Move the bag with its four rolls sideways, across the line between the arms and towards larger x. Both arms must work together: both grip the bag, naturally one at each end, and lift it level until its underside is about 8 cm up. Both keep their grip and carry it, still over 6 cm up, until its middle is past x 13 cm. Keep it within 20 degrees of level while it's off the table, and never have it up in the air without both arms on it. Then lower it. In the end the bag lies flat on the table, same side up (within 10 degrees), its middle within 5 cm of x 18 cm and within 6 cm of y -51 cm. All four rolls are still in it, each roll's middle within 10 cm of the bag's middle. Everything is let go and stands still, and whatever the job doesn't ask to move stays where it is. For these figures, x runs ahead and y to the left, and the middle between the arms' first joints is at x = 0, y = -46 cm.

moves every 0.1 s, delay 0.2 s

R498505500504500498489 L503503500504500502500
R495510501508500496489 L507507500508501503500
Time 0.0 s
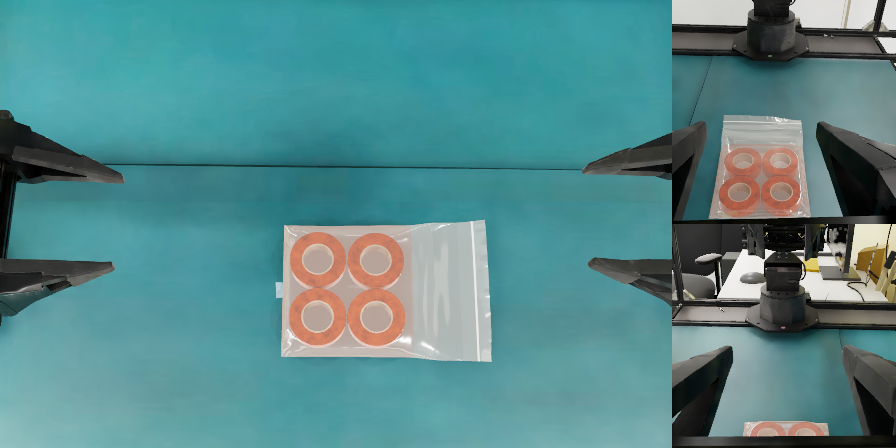C572 R543626288400497502502496600061 L459632288600509502502499400061

R491522501516500492493 L515513501516502507500
R488532502522500489500 L520516501523503509500
R487539502526498487500 L525519503529504510500
R487541502527497486500 L528519503530505510500
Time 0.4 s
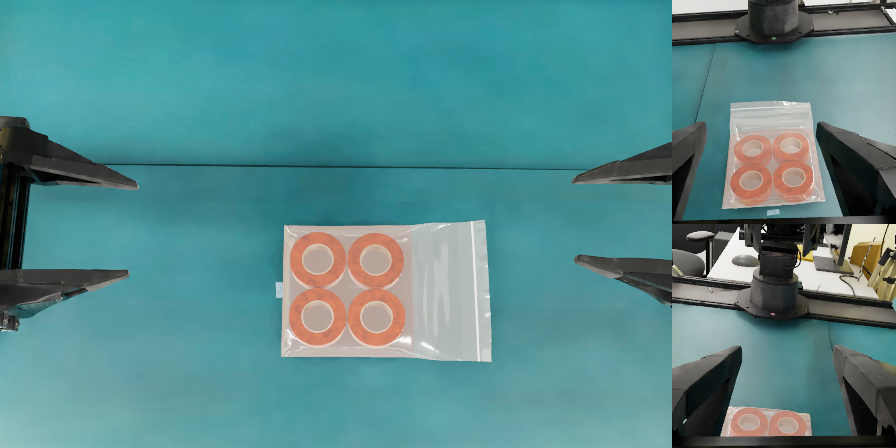C572 R541632289400504502501476597051 L462639288598518501498516401061

R489543503529496486500 L528522503530507510500
R490544503528495486500 L528524503529508511500
R493544503527493486500 L527525504529510510500
R495544502527492485500 L526527503528511510500
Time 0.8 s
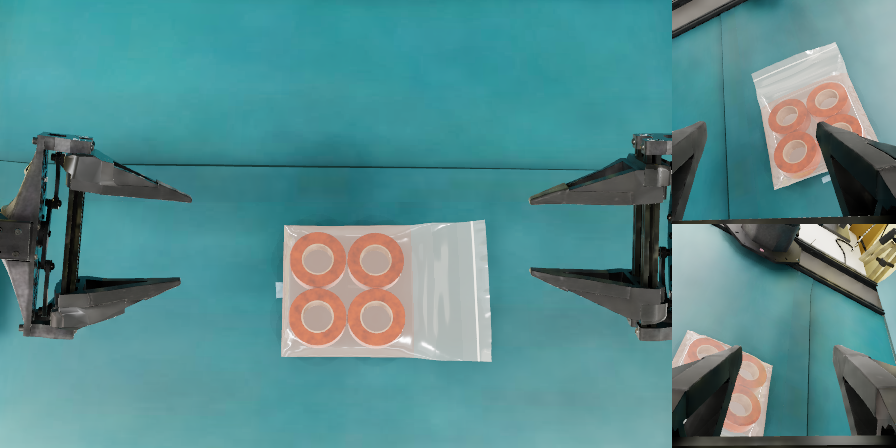C572 R536647289402521502489443582051 L470650288594534501483551416061

R498543503527491486500 L525529504528512510500
R500544502526490486500 L524530503527513510500
R503543502525489486500 L522532503526514509500
R505543502524488486500 L520534503526515509500
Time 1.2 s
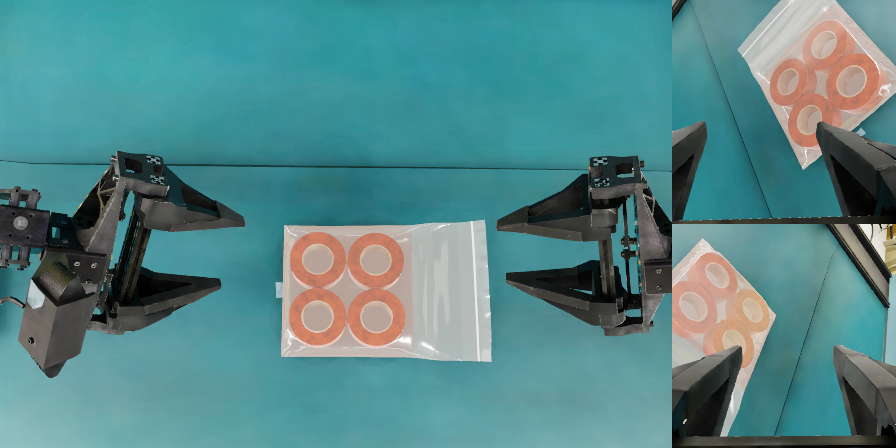C572 R535663290408538502469422554051 L477664289587549501460572443061

R507543501524486486500 L518537503525516510500
R509542501523485486500 L517538503524517510500
R510536501519487488500 L514532503519515508500
R510530501515489490500 L512526503516513505500
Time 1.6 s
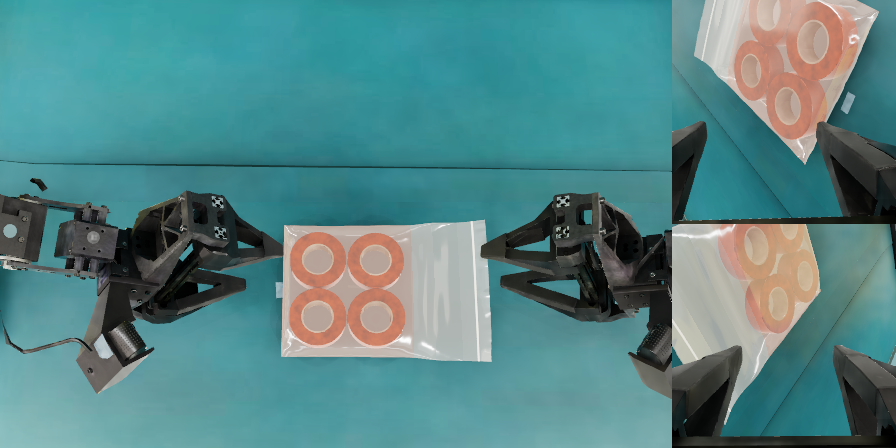C572 R537679291416554501447417519051 L482681289578562500439577480061

R507520500509492493500 L510514503510508502500
R505513500506495496500 L508506503506505501500
R503506500503498498500 L506498502503502499500
R502502500 L506494503
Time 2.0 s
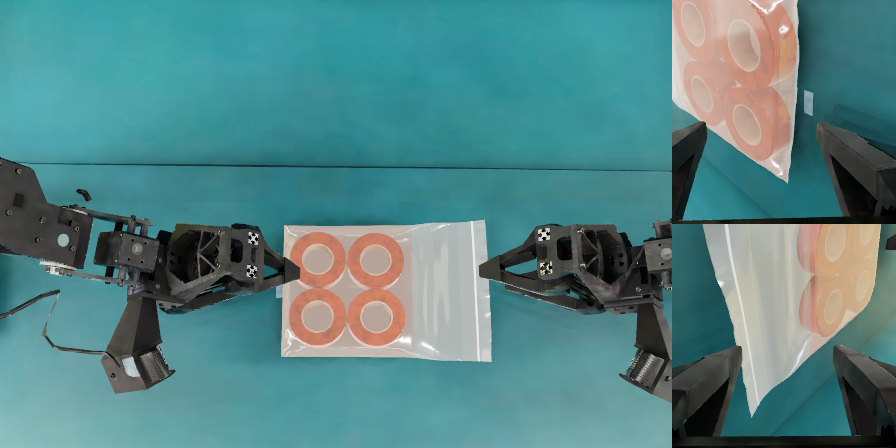C572 R539687291421562500438421500051 L483691290573569499431573500061

R502501499 L505492502
R502500500 L505490502500499497500
R502500499 L505490502499499497500
R502500499 L505490501499499497500
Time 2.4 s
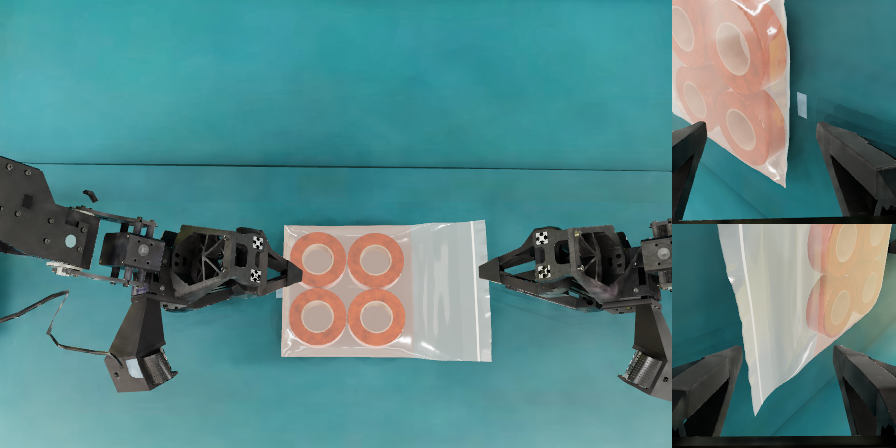C572 R539688291422562501438422498051 L483692290572569499431572502061

L505490502500499497500
L506490502500499497500
R502500499 L505490502500499497500
L505490501500499497500
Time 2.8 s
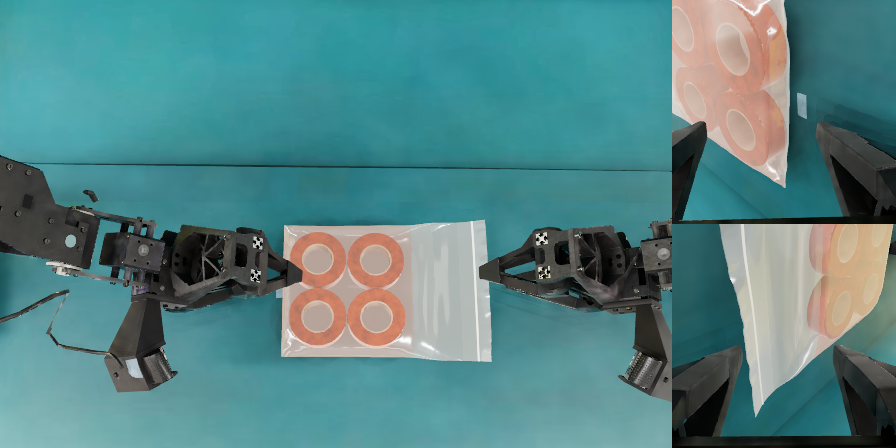C572 R539688291422562501438422498051 L484692290572569499431572502061

L505490501499499497500
L505490501499499497500
L505490501499499497500
L505490502500499497500
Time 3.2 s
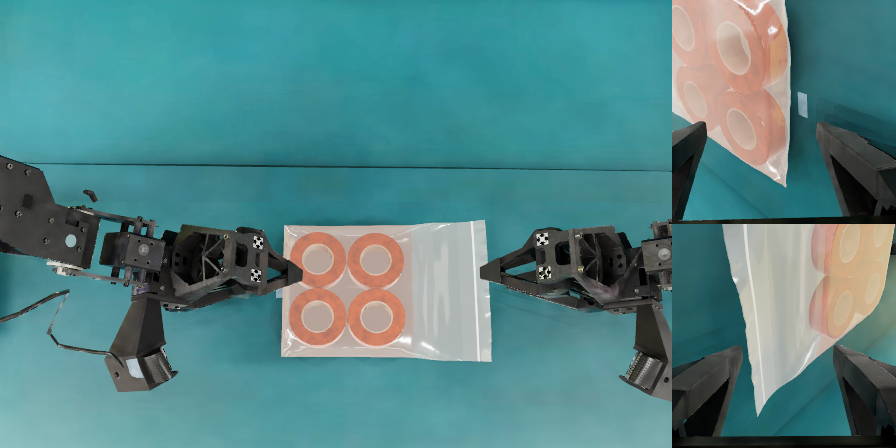C572 R540688291422563501437422498051 L484692290572569499431572502061

L505490502500499497500
L505490502500499497500
L505490502499499497500
L505490501500499497500
